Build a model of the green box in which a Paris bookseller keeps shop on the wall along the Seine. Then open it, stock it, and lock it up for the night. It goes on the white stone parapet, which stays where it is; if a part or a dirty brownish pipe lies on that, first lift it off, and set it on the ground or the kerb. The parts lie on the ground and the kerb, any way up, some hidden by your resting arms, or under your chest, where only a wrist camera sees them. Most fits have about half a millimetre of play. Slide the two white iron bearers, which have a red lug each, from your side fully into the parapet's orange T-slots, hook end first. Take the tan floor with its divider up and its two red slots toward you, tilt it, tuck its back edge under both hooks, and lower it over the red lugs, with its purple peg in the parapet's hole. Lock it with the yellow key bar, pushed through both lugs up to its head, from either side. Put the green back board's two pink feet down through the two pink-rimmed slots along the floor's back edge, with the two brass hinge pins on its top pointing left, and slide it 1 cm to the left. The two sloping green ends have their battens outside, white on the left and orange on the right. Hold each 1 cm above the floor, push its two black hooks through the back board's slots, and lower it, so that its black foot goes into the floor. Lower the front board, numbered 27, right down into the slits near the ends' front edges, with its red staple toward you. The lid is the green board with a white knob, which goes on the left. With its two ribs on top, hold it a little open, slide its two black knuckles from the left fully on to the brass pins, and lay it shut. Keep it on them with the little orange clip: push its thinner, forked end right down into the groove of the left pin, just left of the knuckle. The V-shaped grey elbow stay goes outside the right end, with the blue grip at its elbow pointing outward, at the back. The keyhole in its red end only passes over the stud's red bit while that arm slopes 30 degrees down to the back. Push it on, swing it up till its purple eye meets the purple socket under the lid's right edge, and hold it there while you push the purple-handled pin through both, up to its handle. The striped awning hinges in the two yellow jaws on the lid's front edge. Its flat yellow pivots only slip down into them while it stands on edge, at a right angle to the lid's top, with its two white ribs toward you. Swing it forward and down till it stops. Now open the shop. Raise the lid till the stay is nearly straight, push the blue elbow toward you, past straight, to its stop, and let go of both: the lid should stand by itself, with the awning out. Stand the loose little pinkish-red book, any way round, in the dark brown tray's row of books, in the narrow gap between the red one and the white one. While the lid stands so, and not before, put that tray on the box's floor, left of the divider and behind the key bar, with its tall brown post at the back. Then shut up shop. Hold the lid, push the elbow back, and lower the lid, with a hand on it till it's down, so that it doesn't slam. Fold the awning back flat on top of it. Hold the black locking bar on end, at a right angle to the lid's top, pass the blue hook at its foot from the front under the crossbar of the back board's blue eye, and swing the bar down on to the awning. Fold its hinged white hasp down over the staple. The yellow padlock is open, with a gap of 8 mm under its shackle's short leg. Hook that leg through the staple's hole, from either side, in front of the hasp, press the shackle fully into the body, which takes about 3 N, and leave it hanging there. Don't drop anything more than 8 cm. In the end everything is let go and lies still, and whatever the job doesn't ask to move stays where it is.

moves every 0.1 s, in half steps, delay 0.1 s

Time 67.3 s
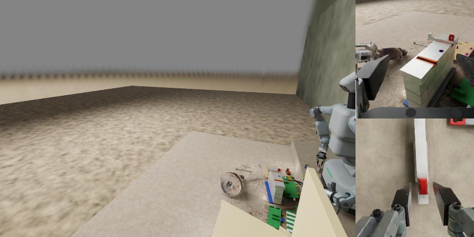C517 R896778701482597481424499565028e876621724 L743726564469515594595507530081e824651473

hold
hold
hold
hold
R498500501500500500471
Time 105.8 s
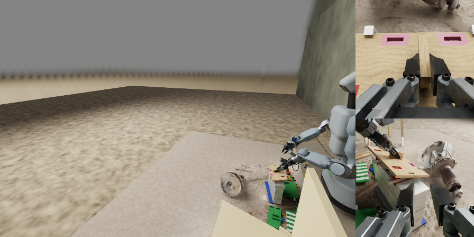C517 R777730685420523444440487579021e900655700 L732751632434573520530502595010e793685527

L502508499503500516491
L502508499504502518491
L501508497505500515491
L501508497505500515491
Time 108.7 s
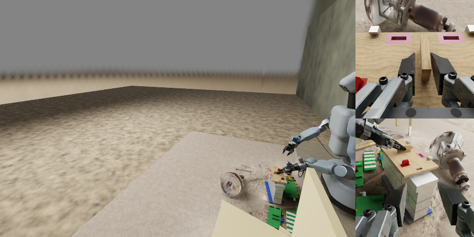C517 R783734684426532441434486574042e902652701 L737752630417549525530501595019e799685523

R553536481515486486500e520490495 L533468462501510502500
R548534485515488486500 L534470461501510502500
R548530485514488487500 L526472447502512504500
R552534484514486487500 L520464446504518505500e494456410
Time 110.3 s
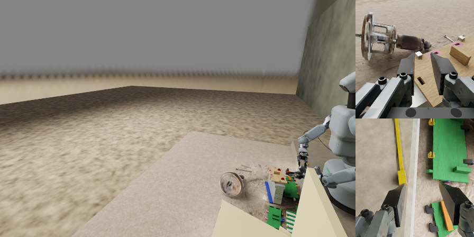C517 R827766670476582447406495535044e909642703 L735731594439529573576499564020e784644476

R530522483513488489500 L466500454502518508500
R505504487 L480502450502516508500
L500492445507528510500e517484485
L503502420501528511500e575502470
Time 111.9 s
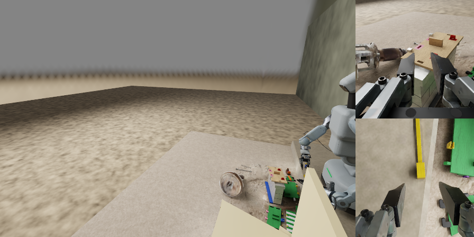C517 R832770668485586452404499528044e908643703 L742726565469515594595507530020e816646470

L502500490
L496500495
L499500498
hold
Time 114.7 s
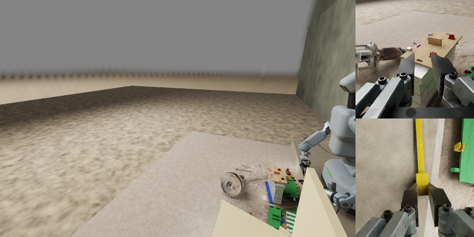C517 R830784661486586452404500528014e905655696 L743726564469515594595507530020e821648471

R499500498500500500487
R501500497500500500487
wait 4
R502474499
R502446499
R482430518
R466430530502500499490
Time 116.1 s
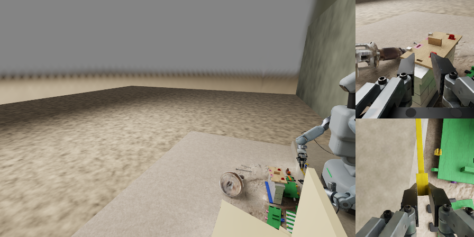C517 R822767668487587452404501529014e904648702 L743726564469515594595507530020e821648471

R442468546
R441470542503504501490
R439472543
R438474541
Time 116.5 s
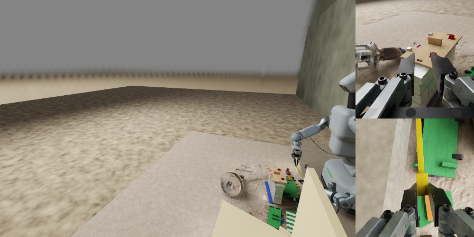C517 R811761676486588454405501530014e899649704 L743726564469515594595507530020e821648471

R436476542
R435476541
R434478539
R436478538498502501490
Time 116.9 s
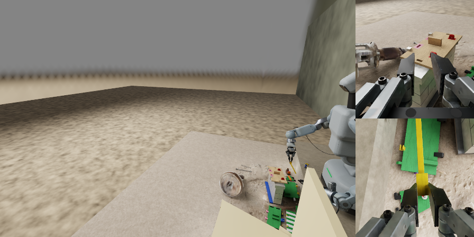C517 R799756683486588454405501530014e891653705 L743726564469515594595507530020e821648471

R438480537
R436482538
R435484536
R435484536499502503490e443498515
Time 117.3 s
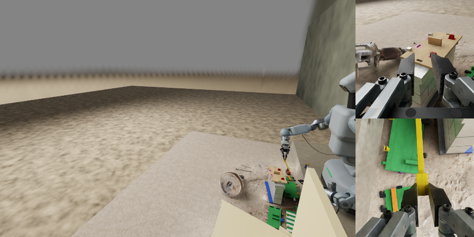C517 R787752690486587453405501531014e880657706 L743726564469515594595507530020e821648471

R435484536e440492518
R442488535
R461492521
R469498515
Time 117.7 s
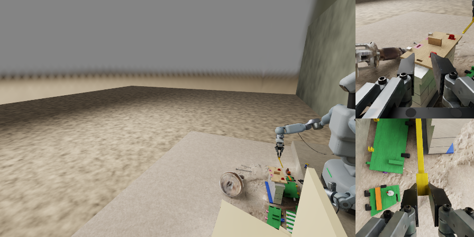C517 R775750696484587453405500532014e869657708 L743726564469515594595507530020e821648471

R471502514e465490510
R467500510e464486513
R475500512
R484500508
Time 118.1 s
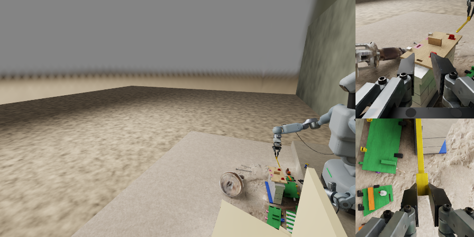C517 R769750698484587453405500532014e863656709 L743726564469515594595507530020e821648471

R492504502
R496510497
R496514493e493490508
R496514493e494486510
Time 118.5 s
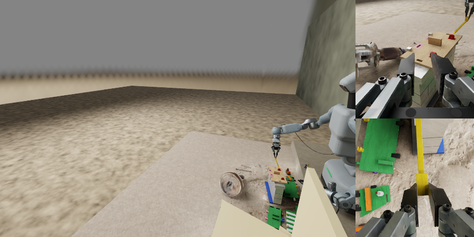C517 R767751697484587453405500532014e861656709 L743726564469515594595507530020e821648471

R502512499
R500508500
hold
hold
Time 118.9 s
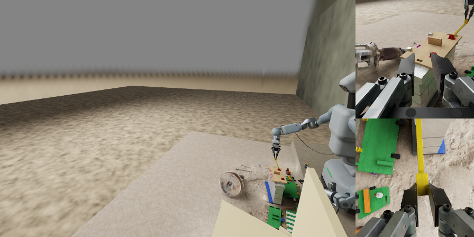C517 R767753697484587453405500532014e860655709 L743726564469515594595507530020e821648471

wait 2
R496502497
R494504492
R495504489
R496502491
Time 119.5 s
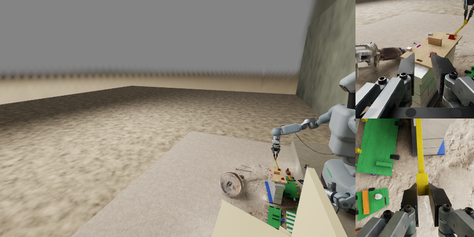C517 R767754696484587453405500532014e859656709 L743726564469515594595507530020e821648471

R498502492
R497500488e497490508
R498500487e497488508
R500500491
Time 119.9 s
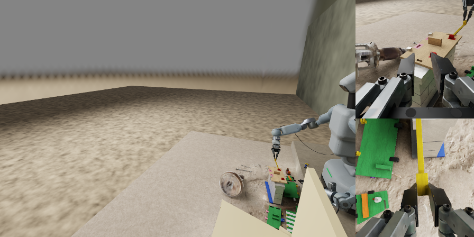C517 R766754694484587453405500532014e859655709 L743726564469515594595507530020e821648471

R498498492
R497500490
R497500488
R496500487
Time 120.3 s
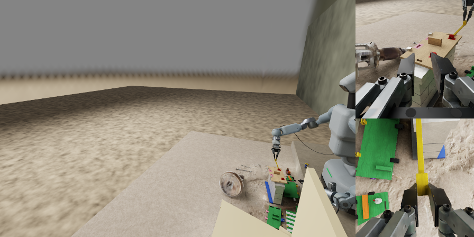C517 R765754692484587453405500532014e858655710 L743726564469515594595507530020e821648471

R494500483
R494500483
R495500485e498492505
R495500485e498492505
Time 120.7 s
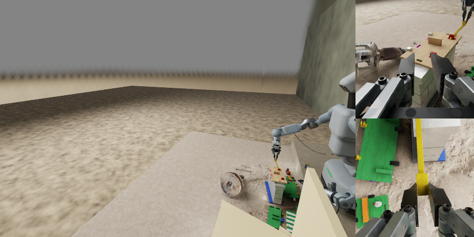C517 R764754690484587453405500532014e858655710 L743726564469515594595507530020e821648471

R497498488
R497498488
R496498487
R495498485
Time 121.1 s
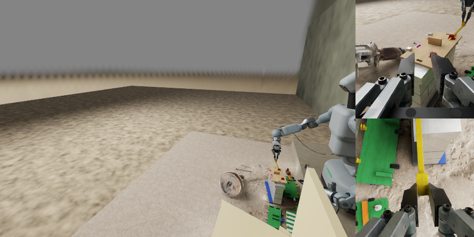C517 R764754687484587453405500532014e857654710 L743726564469515594595507530020e821648471

R495500485
R495500485
R494500483
R495500485
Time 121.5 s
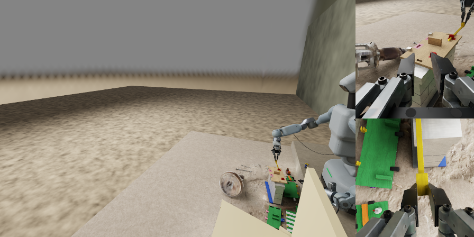C517 R763754685485587453405500532014e857655710 L743726564469515594595507530020e821648471

R495498485
R497498484
R495500485
R494500483
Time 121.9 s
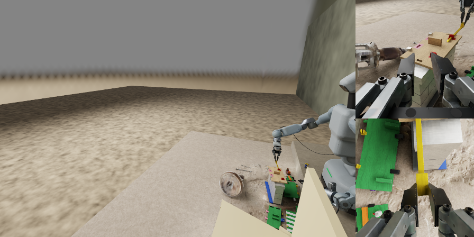C517 R762754683484587453405500532014e857655709 L743726564469515594595507530020e821648471

R494500483
R495500485
R495498485
R495498485
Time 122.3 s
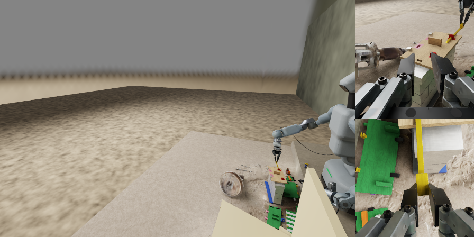C517 R761754680485587453405500532014e856656709 L743726564469515594595507530020e821648471

R495500485
R494500483
R494500483
R495498485
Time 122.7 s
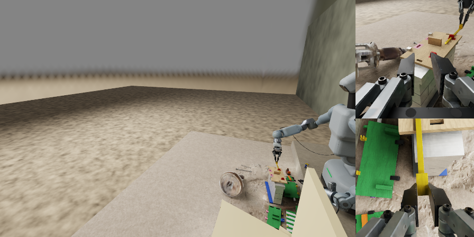C517 R761754677485587453405500532014e856656708 L743726564469515594595507530020e821648471

R495498485
R494500483
R494500483
R494498483
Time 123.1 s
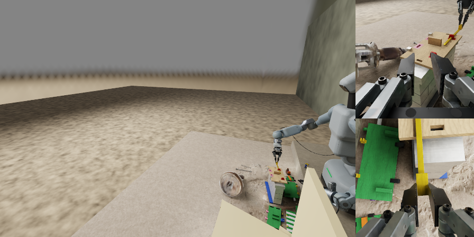C517 R760754675485587453405500532014e855657708 L743726564469515594595507530020e821648471

R497498484
R496498482
R494500483
R494500483
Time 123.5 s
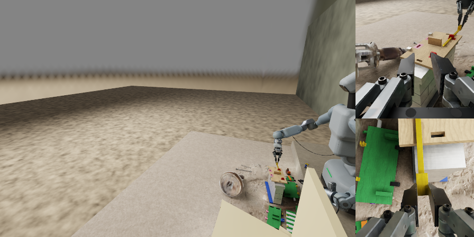C517 R759754673484587453405500532014e855657707 L743726564469515594595507530020e821648471

R494498483
R496498487
R494498483
R494498483
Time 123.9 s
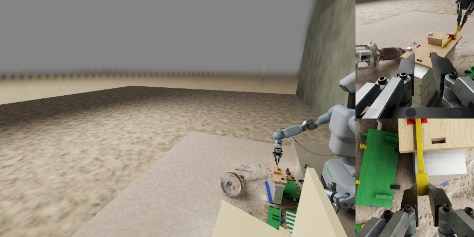C517 R758754670485587453405500532014e854658707 L743726564469515594595507530020e821648471

R494498483
R494498483
R494498483
R494498483
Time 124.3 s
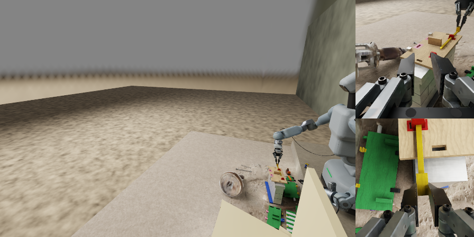C517 R757754668485587453405500532014e854659706 L743726564469515594595507530020e821648471

R494498483
R494498483
R494498483
R494498483
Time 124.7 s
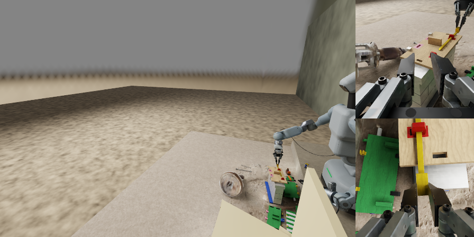C517 R757754665485587453405500532014e853659705 L743726564469515594595507530020e821648471

R495498485
R495498485
R494498483
R494498483
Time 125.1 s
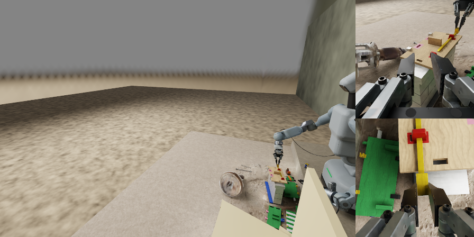C517 R756755662485587453405500532014e852660705 L743726564469515594595507530020e821648471

R494498483
R494498483
R494498483
R495498485
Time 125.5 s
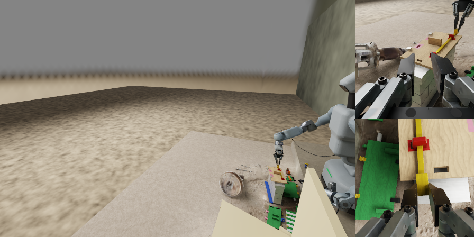C517 R755755660485587453405500532014e851661704 L743726564469515594595507530020e821648471

R494498483
R494498483
R497498488
R497498495
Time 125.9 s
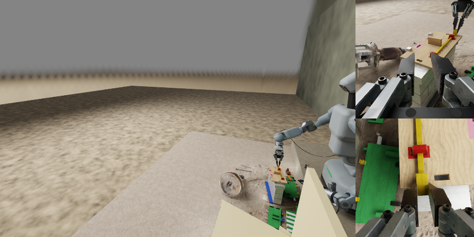C517 R754755658485587453405500532014e851661703 L743726564469515594595507530020e821648471

hold
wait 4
R497498495
R498498492
R497498490501498502490
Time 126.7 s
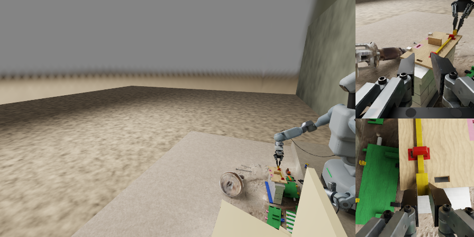C517 R754755657484587453405500532014e850661703 L743726564469515594595507530020e821648471

R497496488
R497498486
R497498484
R497498484
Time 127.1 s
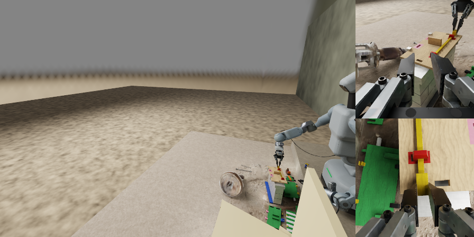C517 R753754655484587454405499531014e850662703 L743726564469515594595507530020e821648471

R497498488
R496498487
R496496487
R496496487
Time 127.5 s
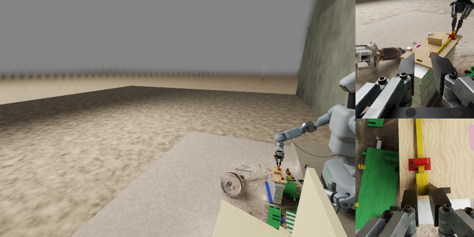C517 R753755653484587454405499531014e849662702 L743726564469515594595507530020e821648471

R496496487
R495496485
R497494484
R496494482
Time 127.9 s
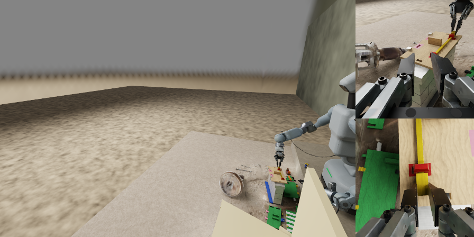C517 R752754651484587454405500531014e849663701 L743726564469515594595507530020e821648471

R493494481
R495494485
R497494488
R497494488
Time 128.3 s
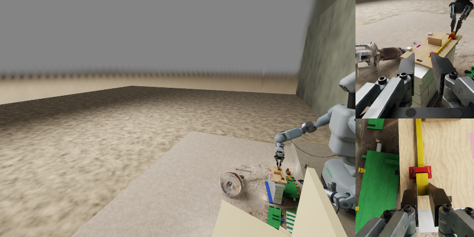C517 R752755651484588454405500532014e848663701 L743726564469515594595507530020e821648471

R497494488
R497494488
R497494488
R497494488
R497494488
R498496492498500501514
R498498496500500500510
R499498498500500500508
R503502505
R503502505
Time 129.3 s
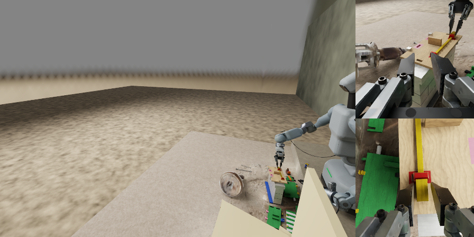C517 R751754649484587454405499532023e848663701 L743726564469515594595507530020e821648471

R504502505
R504502505
R502502504
hold
R502502504
R502502504
R502502504
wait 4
R506476513500500500540 L487526495492490493525
R510452524500500500540 L473550491484480486525
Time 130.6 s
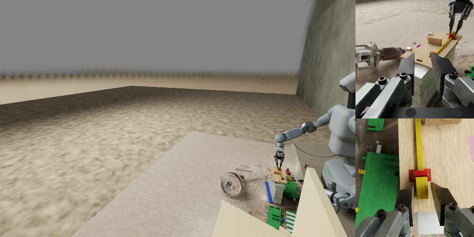C517 R752754650485587454405500532028e849663702 L742728563468517593595506532024e821649471

R514442533496504506540 L473558491486478485517e540528523
R520444532490506512527 L471560492487478486505e541536529
R520466523493506508515 L474540493491484491500
R522474523489510510506 L473540491491486491500
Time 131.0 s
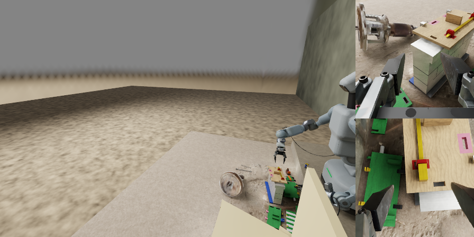C517 R756744657480585452406497534076e858658707 L737739562457530585589501545045e827653475

R529470524483512515500 L468556489488482488500
R535482536486512513500 L478552491488484490500e511524522
R529484528486512513500 L479554493488484490500e509528522
R527480527485512514500 L470562488488480488500
